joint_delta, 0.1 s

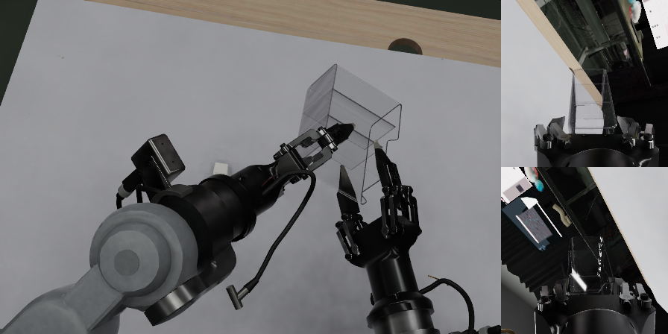R joints -76 74 14 105 132 -4 -1, 522 -78 151, 93 37 -3, -22 50 -84, 61. L joints 50 -71 2 -115 -102 8 -51, 526 -37 174, 72 -50 -49, 22 -50 84, 78. Camera 111 -27 1032, 39 8 -92, 19 -98 0

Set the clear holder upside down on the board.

R500500500500500500500488 L500500501500500500500471
